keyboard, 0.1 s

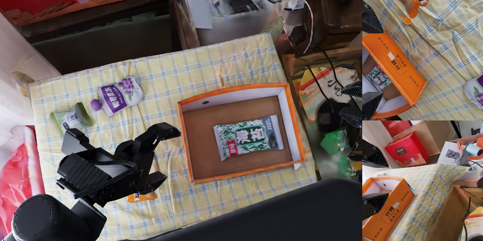R 333 790 187, -70 59 40, 16 68 -72, 45. L -21 839 91, 52 81 26, 29 -45 84, 95. Camera 935, 0 98 19, 100 0 0

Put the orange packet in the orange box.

R> x1 L> a7 f4 s4 i4 e4 j5 z6
